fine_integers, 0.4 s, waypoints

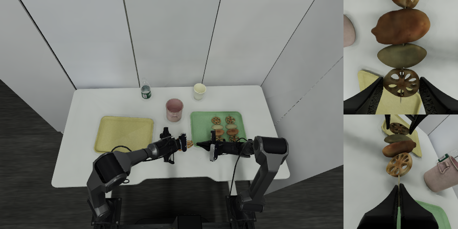R 292 -134 68, 31 87 -39, 80 -2 60, 1. L 285 42 86, 38 9 -92, -92 0 -38, 54. Camera -96 30 1034, 50 -2 -86, -2 -100 2
29186,-13406,6752,-13590,-19808,-15409,110,28525,4156,8590,-19879,19463,-3014,5397

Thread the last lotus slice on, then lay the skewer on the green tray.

29183,-13412,6737,-13738,-19757,-15337,0,28411,3891,8689,-19681,19312,-3199,5192
